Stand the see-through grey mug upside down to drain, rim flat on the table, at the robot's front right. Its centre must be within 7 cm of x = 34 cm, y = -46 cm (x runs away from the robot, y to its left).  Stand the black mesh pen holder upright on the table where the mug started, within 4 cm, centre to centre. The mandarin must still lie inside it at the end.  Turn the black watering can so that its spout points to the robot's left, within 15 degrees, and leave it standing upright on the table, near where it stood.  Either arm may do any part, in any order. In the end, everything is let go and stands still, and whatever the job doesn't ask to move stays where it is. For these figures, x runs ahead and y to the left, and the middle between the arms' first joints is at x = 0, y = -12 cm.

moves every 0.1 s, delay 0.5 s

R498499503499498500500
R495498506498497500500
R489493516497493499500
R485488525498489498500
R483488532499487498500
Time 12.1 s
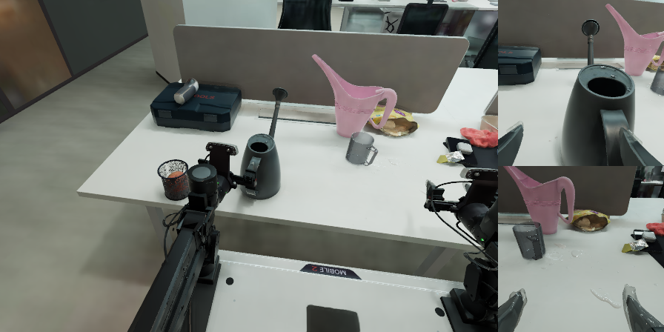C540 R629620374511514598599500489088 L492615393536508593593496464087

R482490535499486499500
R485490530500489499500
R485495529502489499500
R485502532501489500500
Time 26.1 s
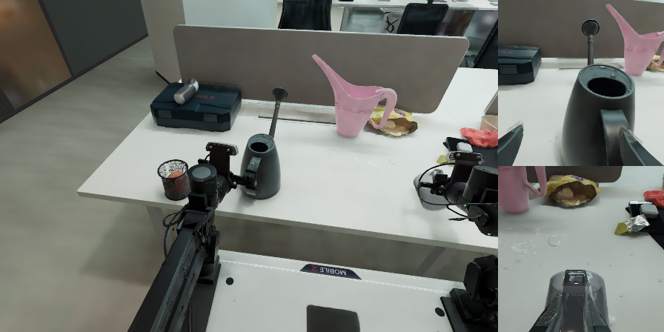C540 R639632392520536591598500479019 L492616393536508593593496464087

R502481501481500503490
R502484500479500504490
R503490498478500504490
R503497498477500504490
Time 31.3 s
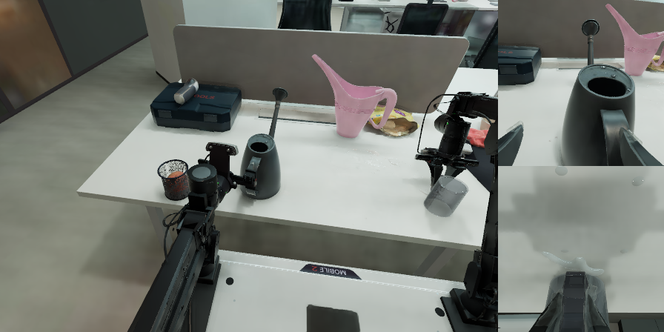C540 R646645395492594466598501479019 L492616393536508593593496464087

R499498502
R499497503
R498492503503501500500 L496499500499498500500
R499487503505501500500 L492499501498496501500
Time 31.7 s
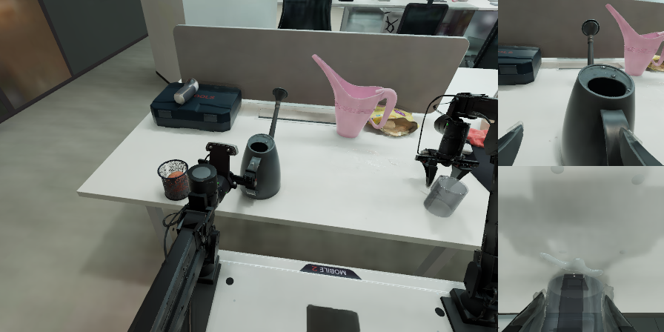C540 R646645394492593465598500479050 L492616393536508593593496464087

R499475504509500499500 L483497500495492501500
R498465505512500499500 L475495500493488502500
R501460503515500499500 L470498499491485502500
R504459500515501499500 L468502498489484502500
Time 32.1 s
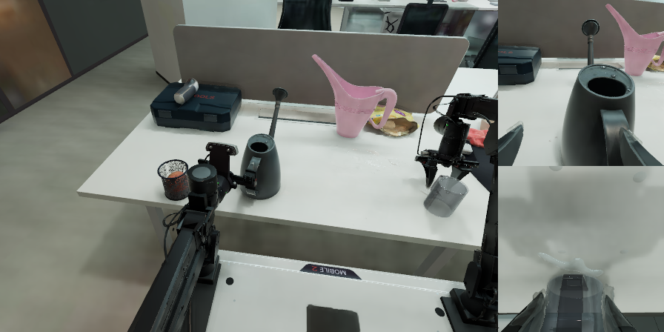C540 R646645394492593465598500479050 L492616393536508593593496465087

R505470501511501499500 L476503497491488501500
R508476500510500499538 L475505495491488501500
R511476497511499500538 L469507494489485501500
R512478497511500500524 L465512492488483501500
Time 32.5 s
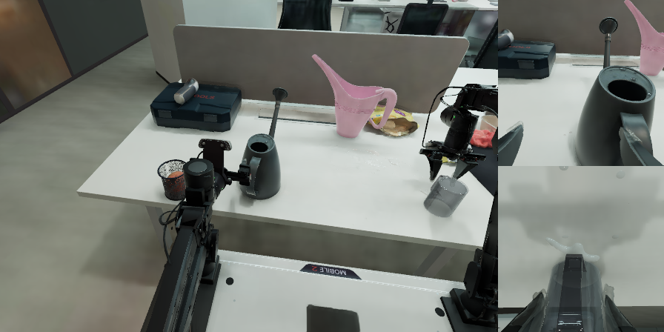C540 R646635395495597476598500479050 L483613394522515596598496478087

R509484498508500500506 L466515490488483501500
R503493501505499500500 L469518490488484500500
R499495503504499500500 L473517490490486500500
R498496504503500501500 L478515491492488500500
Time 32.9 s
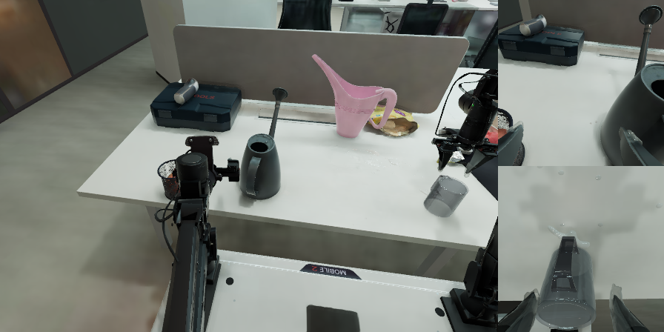C540 R650625393496599488598501478082 L472615392502527596600495499087

R498496504503500501500 L483513493493491500500
R498496504503500501500 L486511494494492500500
R498496505503500500500 L489510495495494500500
R498496505503500500500 L491509495496495500500
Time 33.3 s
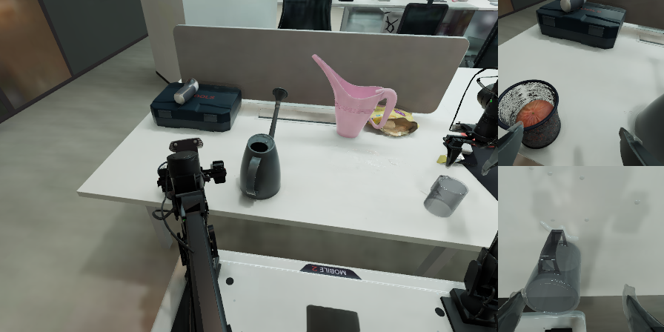C540 R653622391497600491598501478088 L460620389482541590598497521087

R498496505503500501500 L492508496497496500500
R498496505503500501500 L494507497497497500500
R498496505503500501500 L495507497497497500500
R498496505503500500500 L494506497497497500500
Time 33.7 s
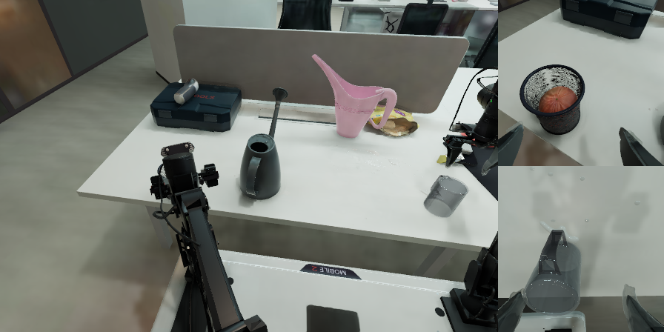C540 R653622391497600492598501478088 L454624387473546585595498531087

R498496505503500500500 L493507496497496500500
R498497504503500501500 L496505497498498500500
R498497504503500501500 L498504498
R498497504503500501500 L499503499
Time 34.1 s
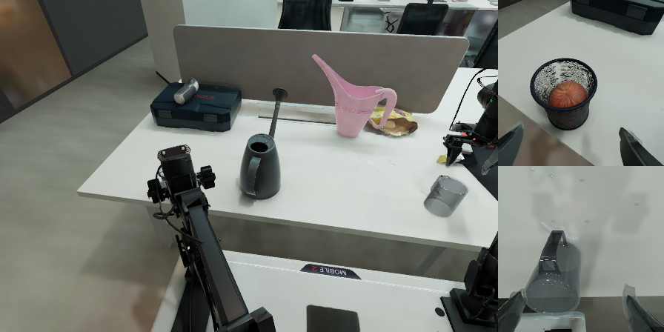C540 R653622391497600492598501478088 L452626386469548582593499535087

R498497504 L500502500
R498496504 L501502500
R498496504
R498496504
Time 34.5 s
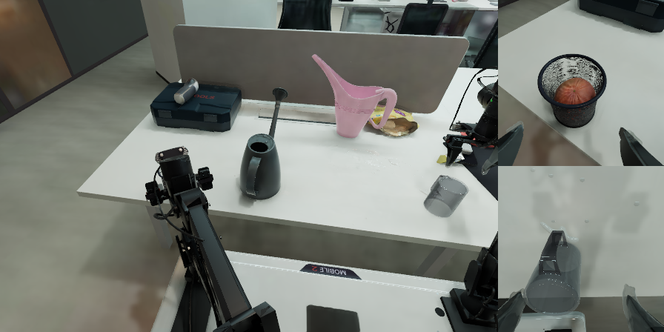C540 R653622391497600492598501478088 L450627385466550580592500539087

R498496505503500500500
R498496505503500500500
R498496504503500501500
R498496504503500501500
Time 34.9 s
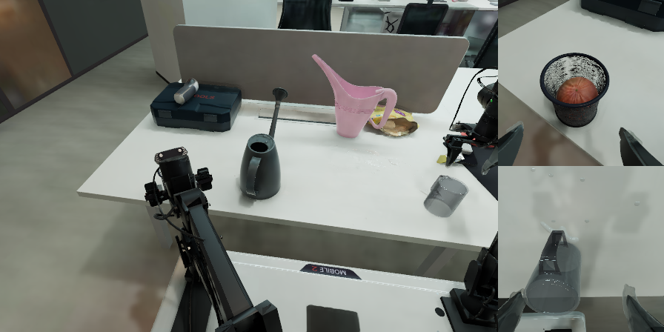C540 R653622391497600492598501479088 L450628385466550580592500539087

R498496504503500501500
R498496505503500500500
R498496505503500500500
R498496505503500501500
R498496504503500501500
R498497504503500500500
R498497504
R498496504
R498496504503500501500
R498496504503500501500
R498496504503500501500
R498496504503500500500
R498496505503500500500
R498496505503500501500
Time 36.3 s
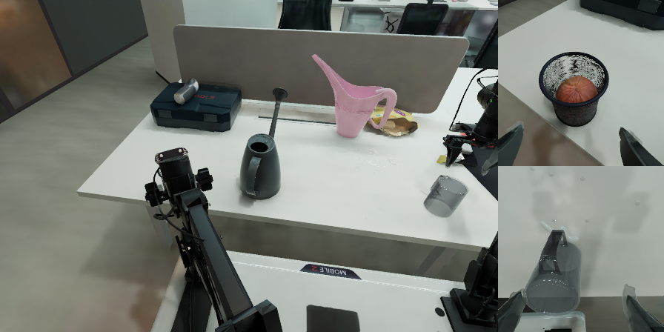C540 R653622391497600492598501479088 L450628385467550580592500539087

R498496504503500501500
R499498502502500500500 L498502503
R500500500500500500500 L497505507
L493508515
R500498503 L489510522
R500498503 L487509525503499502500
R500498503 L487504525504499502500
R500497503 L488501522505499502500
R500497503 L491497515505499502500
R500497503 L493497513504499502500
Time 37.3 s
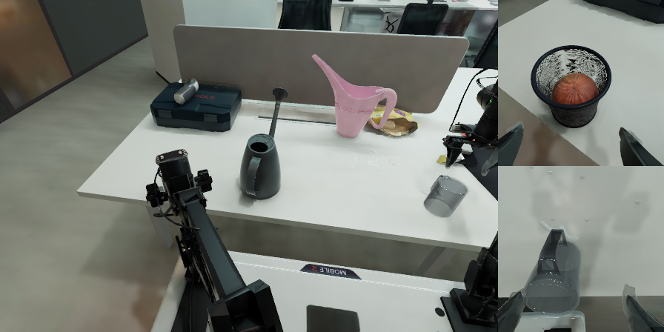C540 R653623391497600491598501479088 L449634389469554578593500538087

R499498502 L494499512503499501500
R499498503 L494500511503499501500
R499498503 L494498509503498501500
R499498502 L495498508502499501500
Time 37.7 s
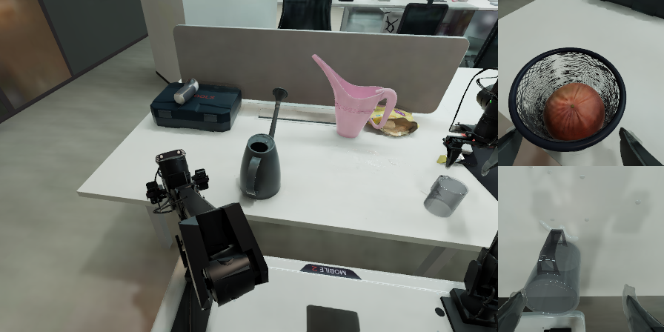C540 R654623391497600491598501479088 L445638396468553578593500538087

R499498502 L496498506
R499498502 L496497507503499501500
R499498503 L495496509503499501500
R499498502 L495496508503499501500
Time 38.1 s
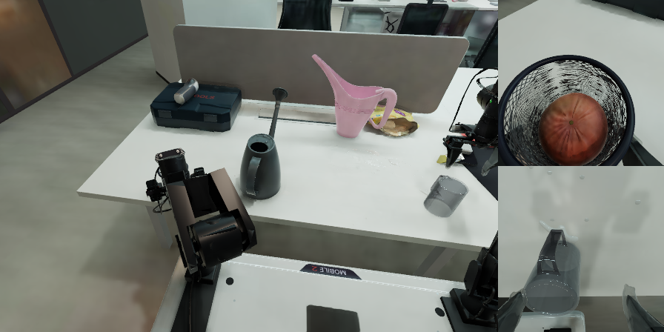C540 R654623391497600491598501479088 L444640399468553579593500538087

R499498502 L496494506503499501480
R499498503 L497493504503499501480
R499498502 L498494503502499501485
R499498502 L498494503502499501485
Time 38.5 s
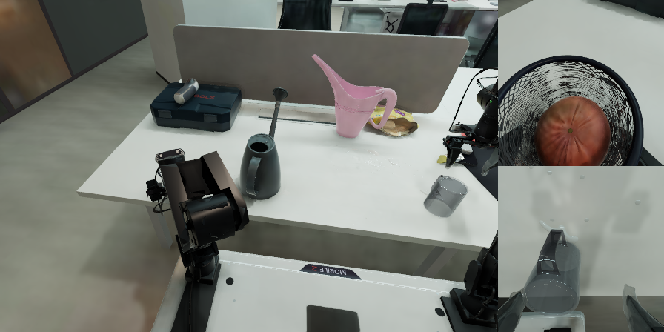C540 R654623391497600491598501479088 L443641401468553578593500538087

R499498503 L498494503502499501485
R499498502 L498494503
R499498502 L498494503
R499498503 L498494503
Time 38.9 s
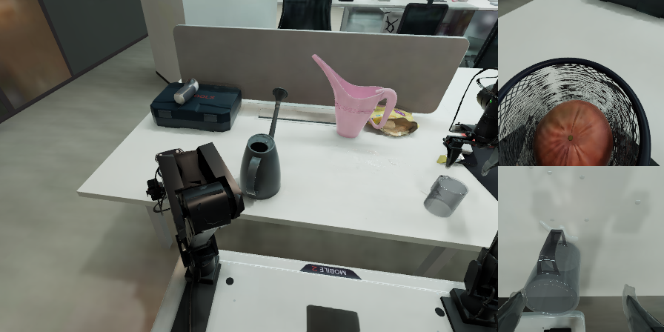C540 R654623391497600491598501479088 L443642401468553578593500538082

R499498502 L498494503
R499498502 L498494503
R499498503 L498494503
R499498502 L498495503
R499498502 L498495502
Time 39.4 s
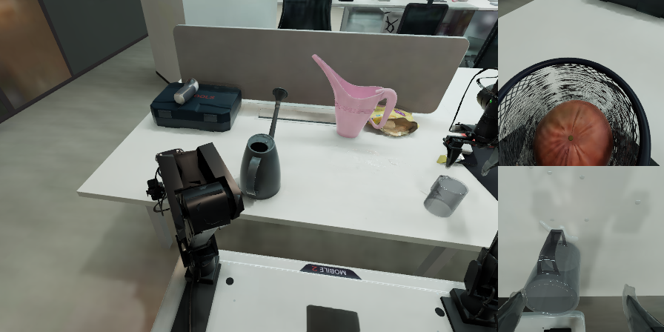C540 R654623391497600491598501479088 L443642401468553578593500538082

R499498502 L498495502
R499498502 L499495502
R499498502 L499495503
R499498502 L499495503
R499498502 L499495502
L499495502
L499496503
L498496503
L498495503
L499494503
L499494503
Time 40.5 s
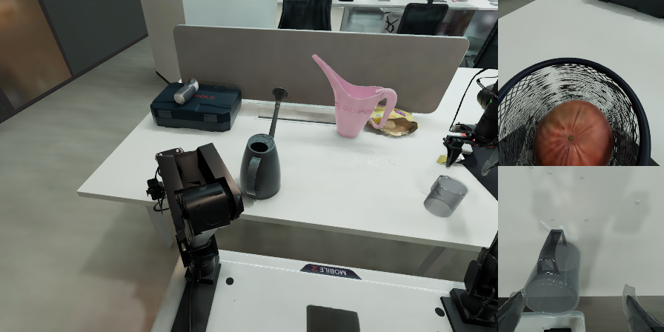C540 R654622391497600491598501479088 L443641402467553578592500538082

L498495502
L498495502
L499495503
L499495503
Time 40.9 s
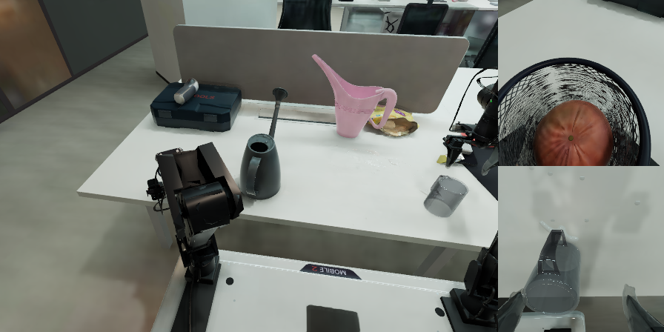C540 R653622391497600492598501479088 L443641402467553578592500538082

L499495502
L498495502
L500489503
L503484505502501501490
L509472508502504501490
L515464510501506500490
L523455513501509500490
L528452513500510500490
L532452513500511500490
L533453513500510500490
L535454513500510500490
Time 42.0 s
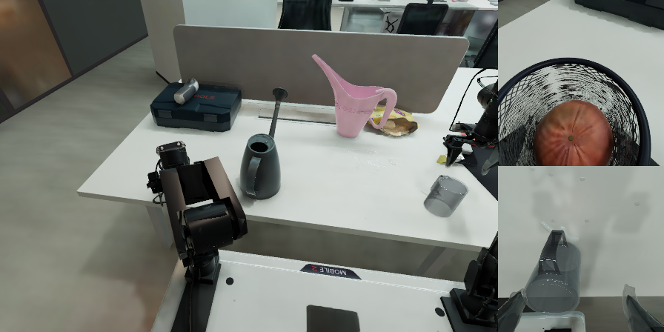C540 R653622391497600492598501479088 L446632404471551581594500534082

L536454514500510500490
L539457514500510500490
L542460514500510500490
L537468511500509500490
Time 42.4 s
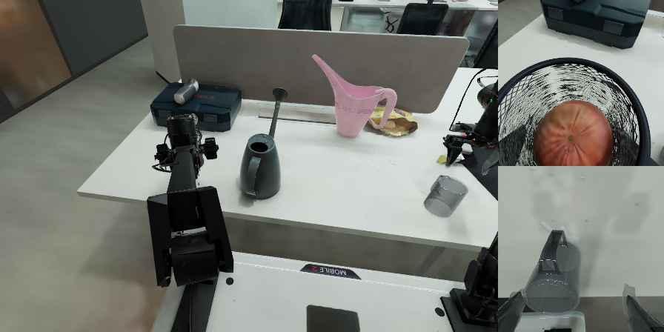C540 R654622391497600492598501479088 L458613410484551584598500519082

L531475509501507500490
L529479509501505500490
L519485507501503500490
L521486507502503499490
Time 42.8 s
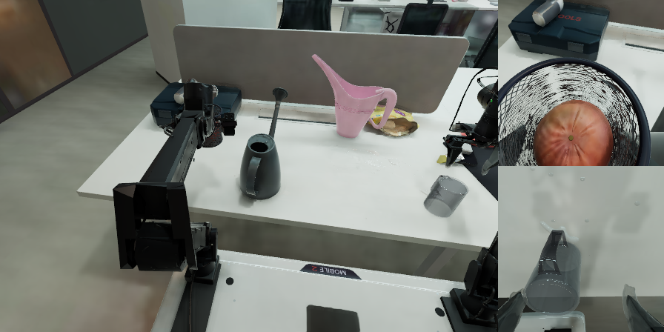C540 R653622391497600492598501479088 L475596416497552585600501503082

L527486508501504500490
L534483510502507499490
L522486508502504499490
L522490508502503499490
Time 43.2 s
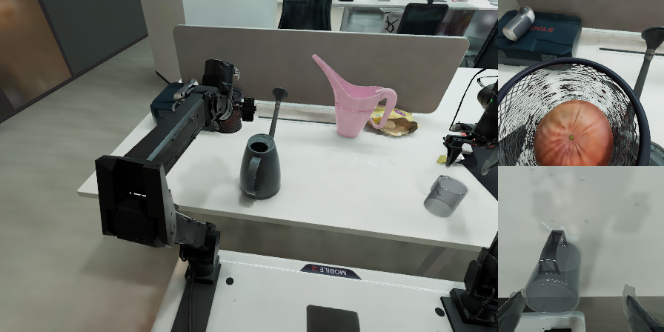C540 R653622391497600492598501479088 L487589419506552585600501492082

L528492509502504500490
L535492510502506499490
L524491508503504499490
L524492509504503498490
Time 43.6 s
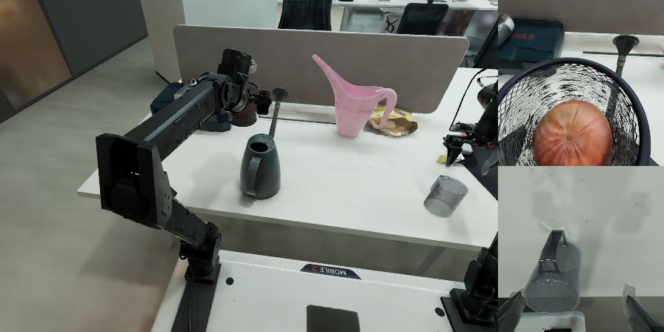C540 R653622391497600492598501479088 L498586421513553584599501484082

L529494511504504499490
L537495512503506498490
L525493509503504498490
L524495509504504498490
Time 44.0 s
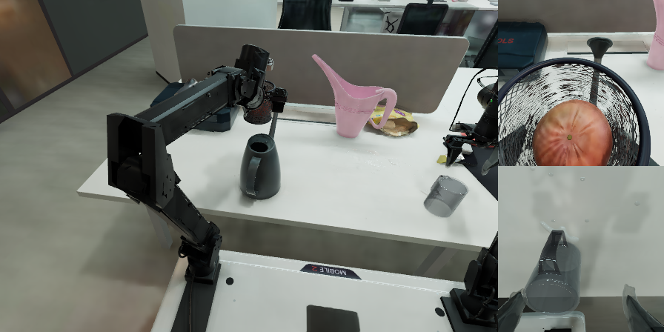C540 R653622391497600492598501479088 L510586423519555582597501476082

L529499510504505498490
L537502510503507498490
L526498507503505498490
L526498508504505497490
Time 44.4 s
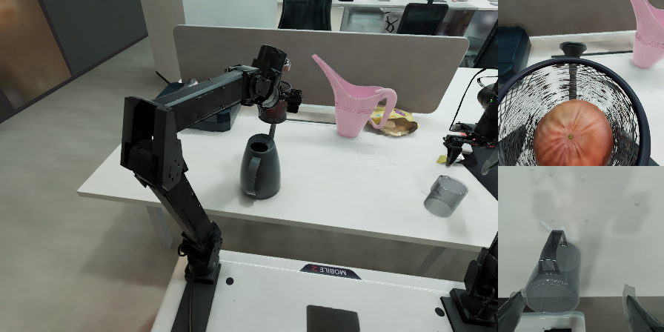C540 R653622391497600492598501479088 L521588426525555580595501469082

L530501510504506498490
L536505510503507498490
L526501507503505498490
L525501507504505497490
